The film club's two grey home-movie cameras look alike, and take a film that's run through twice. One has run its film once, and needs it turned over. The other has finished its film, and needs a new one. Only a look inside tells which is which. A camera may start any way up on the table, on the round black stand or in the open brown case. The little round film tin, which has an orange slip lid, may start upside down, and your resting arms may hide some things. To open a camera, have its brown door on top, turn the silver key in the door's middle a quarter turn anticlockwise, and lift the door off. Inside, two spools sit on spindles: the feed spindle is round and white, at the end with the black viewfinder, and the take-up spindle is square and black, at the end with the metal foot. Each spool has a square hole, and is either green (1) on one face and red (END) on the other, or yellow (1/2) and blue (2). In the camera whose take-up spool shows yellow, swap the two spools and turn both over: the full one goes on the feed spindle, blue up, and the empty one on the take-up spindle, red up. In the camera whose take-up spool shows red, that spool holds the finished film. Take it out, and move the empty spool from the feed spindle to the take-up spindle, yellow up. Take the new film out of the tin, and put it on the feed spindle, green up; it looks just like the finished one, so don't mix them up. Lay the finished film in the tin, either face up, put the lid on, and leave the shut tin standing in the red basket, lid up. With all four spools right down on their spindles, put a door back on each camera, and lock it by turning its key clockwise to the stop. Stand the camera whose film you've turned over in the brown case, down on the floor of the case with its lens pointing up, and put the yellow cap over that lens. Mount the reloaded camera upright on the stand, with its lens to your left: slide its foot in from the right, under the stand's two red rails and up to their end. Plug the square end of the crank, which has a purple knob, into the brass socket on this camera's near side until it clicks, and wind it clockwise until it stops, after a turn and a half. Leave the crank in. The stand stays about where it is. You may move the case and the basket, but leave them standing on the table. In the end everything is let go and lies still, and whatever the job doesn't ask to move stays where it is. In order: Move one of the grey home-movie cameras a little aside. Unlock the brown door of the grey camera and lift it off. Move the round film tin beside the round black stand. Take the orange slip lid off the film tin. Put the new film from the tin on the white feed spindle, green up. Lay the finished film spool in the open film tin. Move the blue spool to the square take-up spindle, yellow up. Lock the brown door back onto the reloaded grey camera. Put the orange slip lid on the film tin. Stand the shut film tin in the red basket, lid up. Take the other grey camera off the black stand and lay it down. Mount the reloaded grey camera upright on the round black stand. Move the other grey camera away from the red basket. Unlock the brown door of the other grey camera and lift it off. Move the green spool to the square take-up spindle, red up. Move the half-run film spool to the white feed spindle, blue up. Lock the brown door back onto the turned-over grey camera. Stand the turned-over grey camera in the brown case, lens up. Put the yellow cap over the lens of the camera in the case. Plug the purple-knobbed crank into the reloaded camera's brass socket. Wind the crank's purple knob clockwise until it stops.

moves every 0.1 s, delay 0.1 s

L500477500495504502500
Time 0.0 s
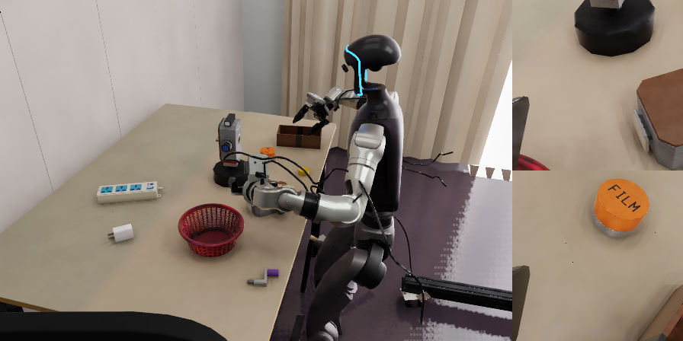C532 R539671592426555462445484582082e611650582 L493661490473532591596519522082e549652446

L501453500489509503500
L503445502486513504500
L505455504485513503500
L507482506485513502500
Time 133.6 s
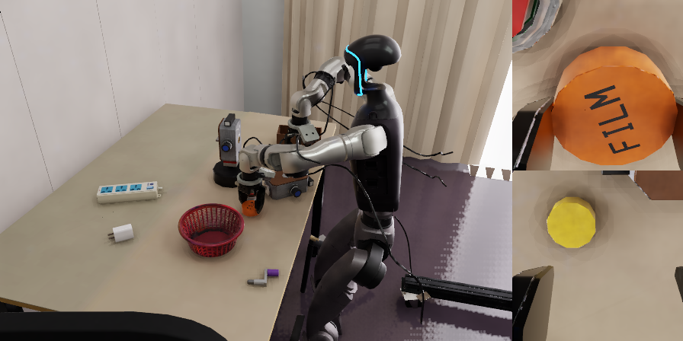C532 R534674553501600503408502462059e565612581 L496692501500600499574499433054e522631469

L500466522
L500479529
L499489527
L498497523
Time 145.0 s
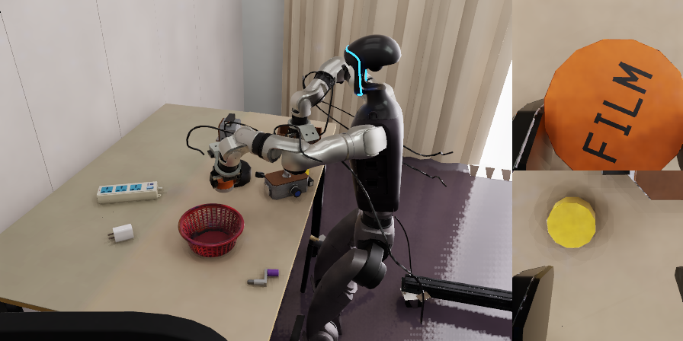C532 R534674553501600503408502462059e565612581 L475673499481589541590499544054e524627466

L487491463501485501490
L490494462501486500490
L491495461501486500490
L494497474501491500490
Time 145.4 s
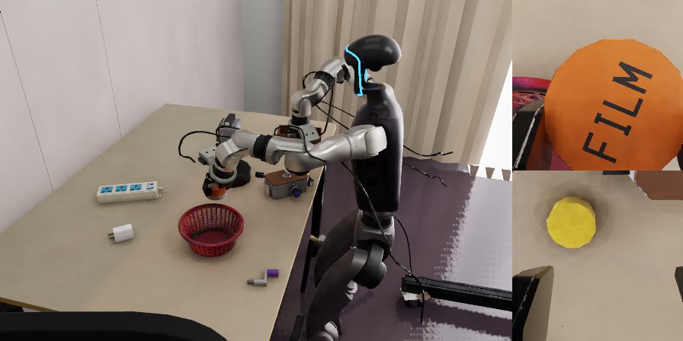C532 R534674553501600503408502462059e565612581 L471670486473589537581500559054e525626462

L497500476501493500490
L499502475500493500490
L499502473500493500490
L498501479501494501490
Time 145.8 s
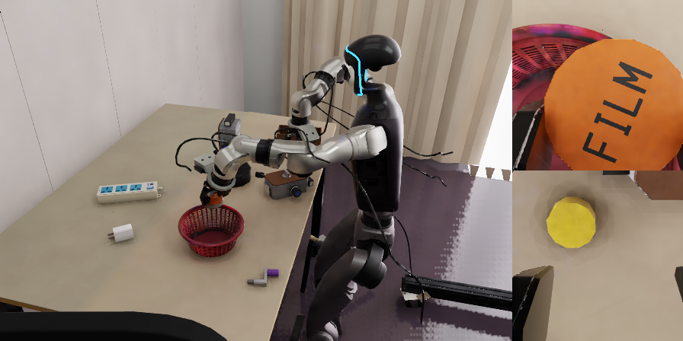C532 R534674553501600503408502462059e565612581 L470671478470589534575500566054e526626460

L499500484501495501490
L499500486501496500490
L499499489501497500490
L499500491
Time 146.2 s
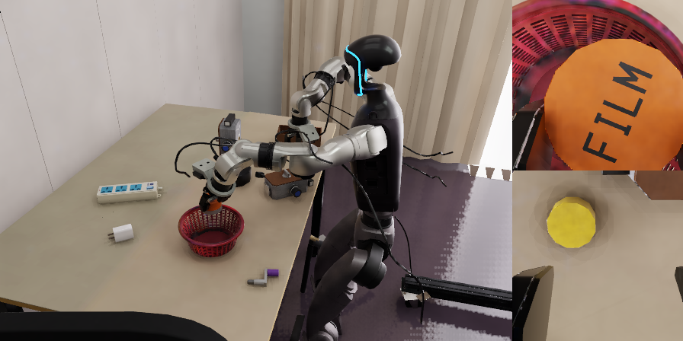C532 R534674553501600503408502462059e565612581 L470671473468589534572499569054e527626459

L500503495
L500507495
L500509497
L499506499
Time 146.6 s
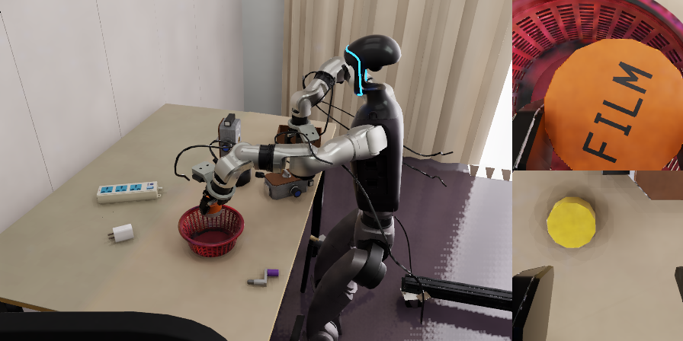C532 R534674553501600503408502462059e565612581 L470672472469589533572499569054e527626459

L499502500
hold
hold
hold
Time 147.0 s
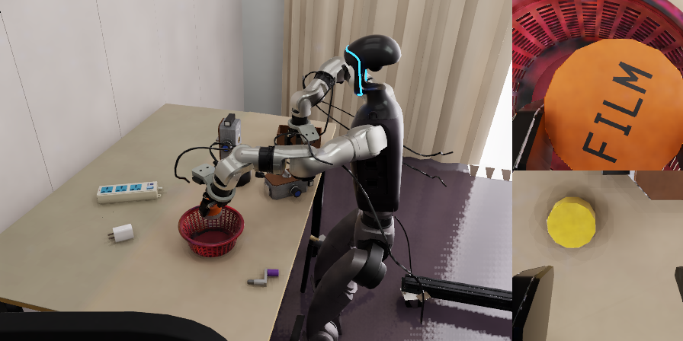C532 R534674553501600503408502462059e565612581 L470673472468589533572499569054e527628459

L499515500
L498529500
L498533500
L496526499
L496521498
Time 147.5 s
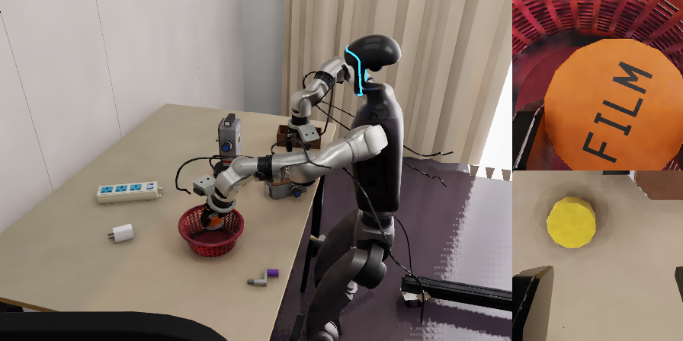C532 R534674553501600503408502462059e565612581 L470684472469589534572499569054e526632460

L497518499
L498515498
L498512497
L498510497499499501490
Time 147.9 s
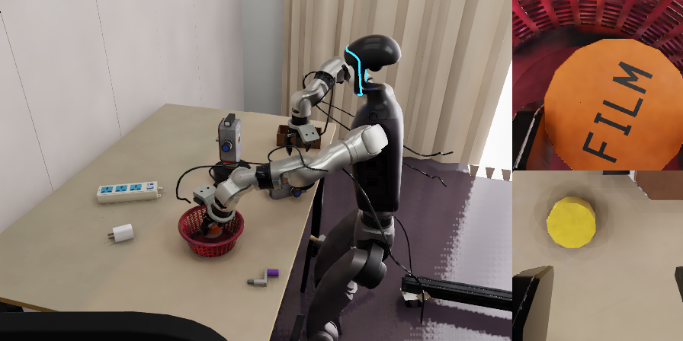C532 R534674553501600503408502462059e565612581 L469690472469588535572498569054e526636462

L499508497
L500508497
L500508498
L500509498
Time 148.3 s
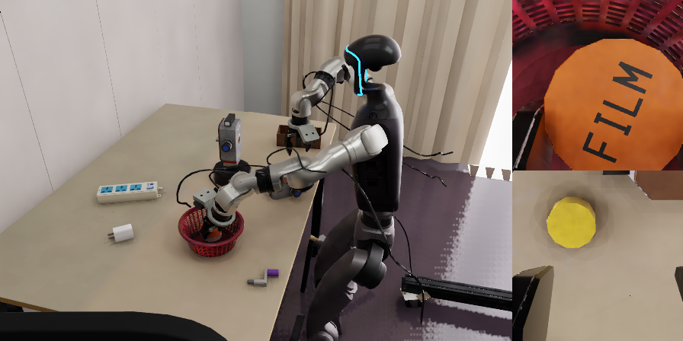C532 R534674553501600503408502462059e565612581 L469693472468588534571499570054e525638464

L500506496
L500504497
L501503498
L501502498
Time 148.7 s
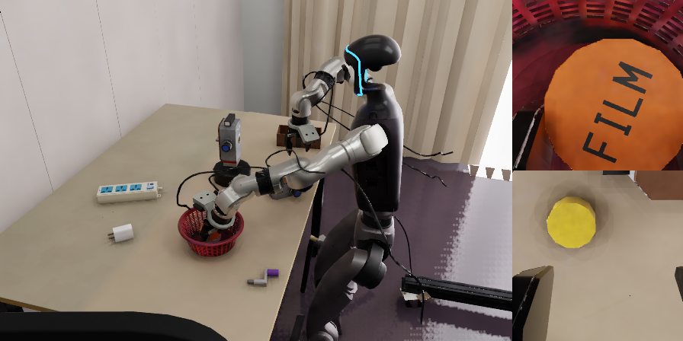C532 R534674553501600503408502462059e565612581 L468694472467588535571499570054e525639465

L502502498
L502502498
L502502498
L501502497
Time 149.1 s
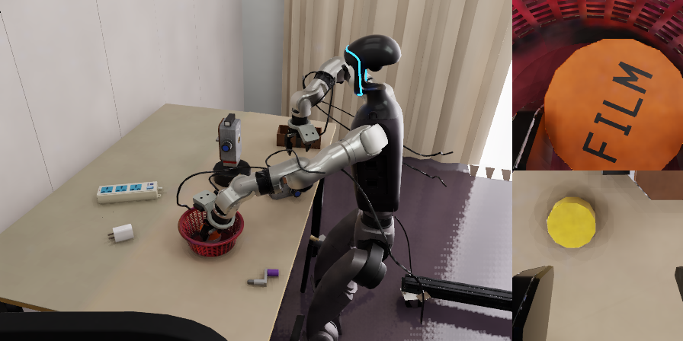C532 R534674553501600503408502462059e565612581 L468694472467588534571499570054e525639465

L501502497
L501502498
L501502499
L501502499
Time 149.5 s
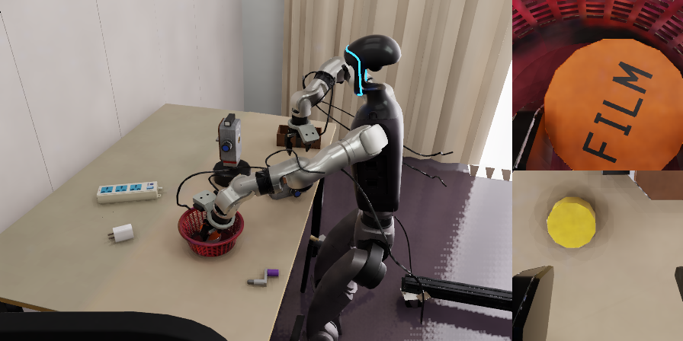C532 R534674553501600503408502462059e566612581 L469694472467588534572499570054e525639465

R492494511502495506522 L501502499500500500521
R483487521504490512522 L501502499500500500521
R476483525506485516514 L502498498500500500518
R474483521507483516500 L503493499
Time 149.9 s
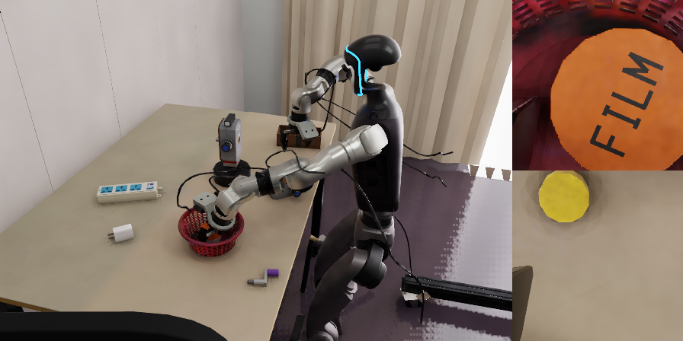C532 R531672557493600505410496457080e568611582 L469694471467589533571500571072e525638464

R475486514507484514500 L504479498
R476487511507486513500 L504465498
R481489507506488510500 L504463500
R482489506506489510500 L502461505
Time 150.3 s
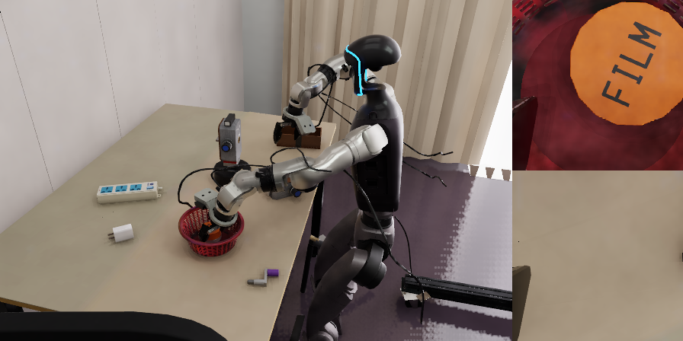C532 R522667562475596509422485439081e571610583 L471686467468589531571501571073e528633458

R483490504506489509500 L501459505
R482490503506489509500 L502455502
R487492502505493507500 L502469501
R484492499506490508500 L501484502
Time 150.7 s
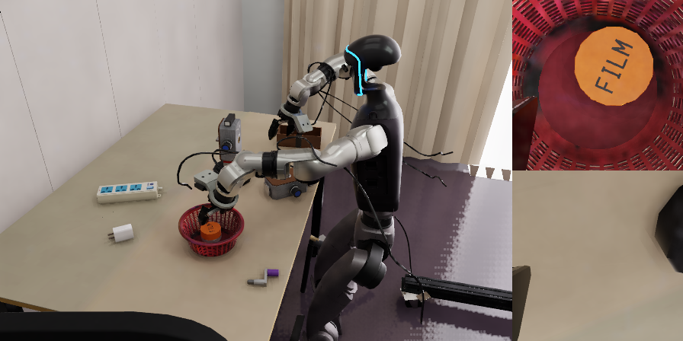C532 R517664564465593511431483430081e570609583 L472673468467589533571500571073e529627456

R479490497508486510500 L500494503
R475489493510483512500 L498494503
R474488492511483512500 L497494502
R474489488512482512500 L497494502
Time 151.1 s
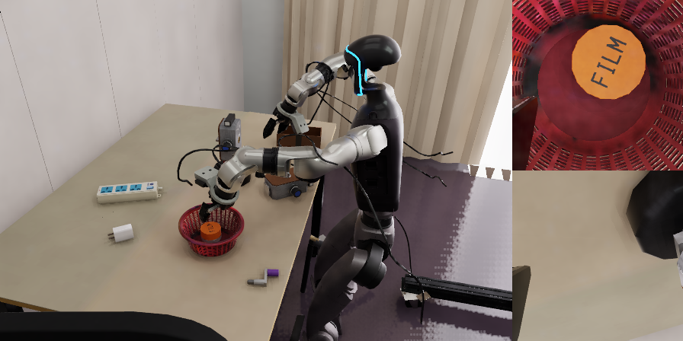C532 R510662561452587513446483417081e568609581 L472673468469589532571499570073e529626455

R474490486513482511500e486503492 L497495503
R475493482513483510500e484505490 L498495503
R476493481512485509500 L498496502
R481494485509489507500 L499498501
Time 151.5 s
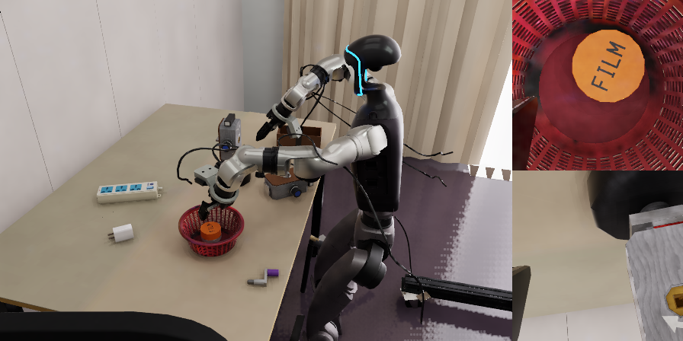C532 R502660555441579513466491406081e563610578 L472672468468589533571500570073e529626455

R485496489507492506500
R488497490506494505500
R489497490505494504500
R490497492504496504500
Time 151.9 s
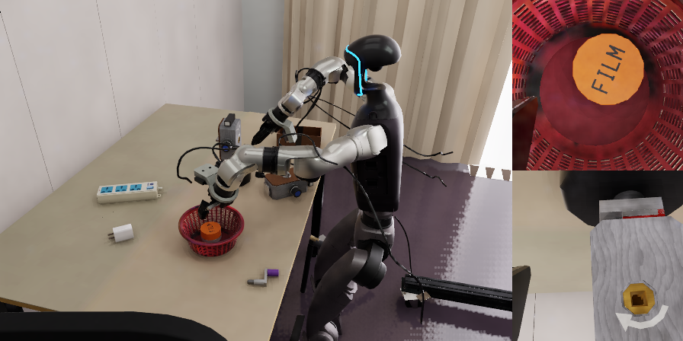C532 R498661551436576513475496403081e559611575 L471671468467588534571500570073e529626455

R491496494504497503500
R492497493504496503500
R492496494504497503500
R493497494504496503500
